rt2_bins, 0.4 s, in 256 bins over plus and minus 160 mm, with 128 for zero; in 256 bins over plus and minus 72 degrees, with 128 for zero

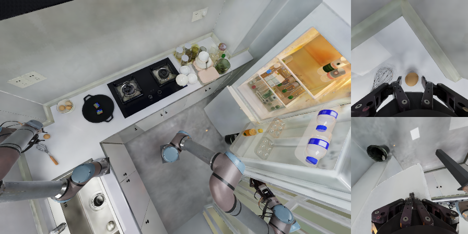R -264 -892 213, 73 -1 -68, 2 100 0, 1. L 345 740 41, 0 0 -100, 97 -26 0, 62. Camera 69 -279 1114, 23 -13 -96, -19 -98 8

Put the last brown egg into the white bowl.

0 196 172 128 128 128 118 255 128 128 126 128 128 128 195
